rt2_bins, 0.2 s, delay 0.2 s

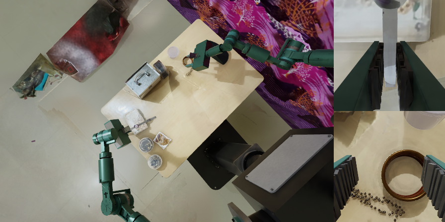R 590 -159 67, 41 35 -84, 65 -76 0, 56. L 496 394 46, -5 -28 -96, -99 16 0, 11. Camera 325 233 1142, 10 -8 -99, -64 -77 0

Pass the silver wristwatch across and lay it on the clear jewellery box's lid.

0 128 128 128 128 128 128 91 128 128 128 128 128 128 255
